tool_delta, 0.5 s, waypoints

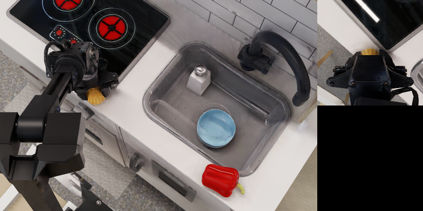R -125 740 298, 0 100 1, 98 0 18, 33. Camera 763, 0 94 34, 100 0 0

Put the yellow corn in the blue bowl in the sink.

R479539461501501501482
